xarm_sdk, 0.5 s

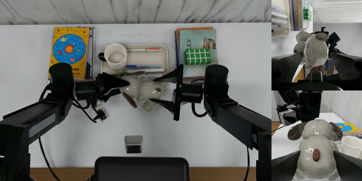R 342 -33 148, 10 98 -18, 99 -10 0, 56. L 349 56 158, 15 -98 -14, 1 -14 99, 66. Camera 156 9 843, 26 2 -97, 2 -100 -1
right.set_servo_cartesian([342.4, -32.6, 148.1, 178.7, -79.9, 85.3])
right.set_gripper_position(569)
left.set_servo_cartesian([349.4, 56.1, 157.9, 98.1, -0.6, 8.4])
left.set_gripper_position(666)

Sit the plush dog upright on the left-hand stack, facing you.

right.set_servo_cartesian([341.6, -30.9, 146.4, 181.2, -79.7, 83.3])
right.set_gripper_position(196)
left.set_servo_cartesian([348.6, 54.2, 158.2, 98.1, -0.9, 8.1])
left.set_gripper_position(49)
